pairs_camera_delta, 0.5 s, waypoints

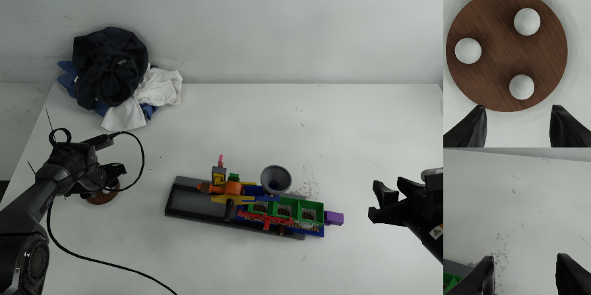R 305 69 556, -6 -39 92, 99 -13 1, 36. L -306 103 793, -12 38 92, 89 -37 27, 40. Camera 774, 0 -57 -82

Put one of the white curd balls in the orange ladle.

R: position x=+43 y=+46 z=-12 rotation rx=+7.3 ry=+4.5 rz=+12.2 grip=+1 | L: position x=+0 y=-5 z=-2 rotation rx=+0.9 ry=-0.2 rz=-0.4 grip=-1
